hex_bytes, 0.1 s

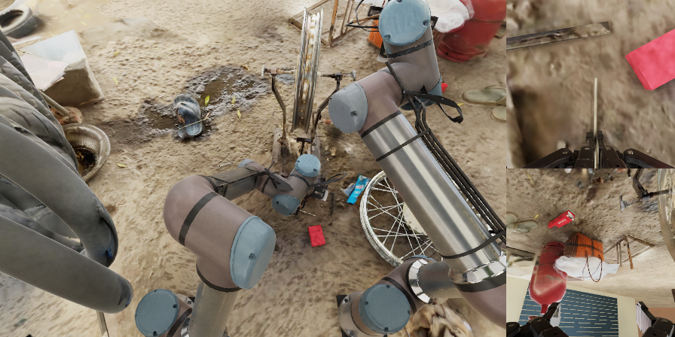R 363 431 714, 38 46 80, -91 5 41, 87. L 169 1078 495, 0 100 0, -37 0 -93, 5. Camera 1092, 0 85 53, 100 0 0

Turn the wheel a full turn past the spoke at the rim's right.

8008008008008008000148027FB7BE800800800A84
